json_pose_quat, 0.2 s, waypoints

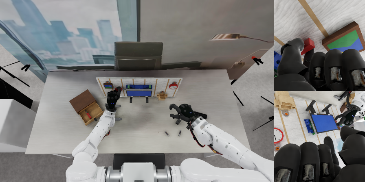R 358 -206 279, 5 85 -52, -99 -2 -14, 23, tips -18 -132 192, -8 -160 191, -19 -118 105, -9 -115 98, 5 -116 88. L 583 139 164, 88 -37 -30, 34 4 94, 12, tips -11 145 196, -9 160 188, -13 122 113, 1 121 103, 13 122 91. Camera 22 -5 1233, 45 1 -89, -2 -100 -2
{"right": {"position": [0.358, -0.206, 0.279], "rotation": [0.385, -0.647, 0.583, 0.305], "gripper": 0.023, "thumb": [-0.018, -0.132, 0.192], "index": [-0.008, -0.160, 0.191], "middle": [-0.019, -0.118, 0.105], "ring": [-0.009, -0.115, 0.098], "little": [0.005, -0.116, 0.088]}, "left": {"position": [0.583, 0.139, 0.164], "rotation": [0.516, 0.632, 0.501, 0.287], "gripper": 0.012, "thumb": [-0.011, 0.145, 0.196], "index": [-0.009, 0.160, 0.188], "middle": [-0.013, 0.122, 0.113], "ring": [0.001, 0.121, 0.103], "little": [0.013, 0.122, 0.091]}}

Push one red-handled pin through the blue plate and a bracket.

{"right": {"gripper": 0.025, "thumb": [-0.017, -0.132, 0.192]}, "left": {"position": [0.583, 0.144, 0.164], "gripper": 0.000, "little": [0.013, 0.122, 0.090]}}
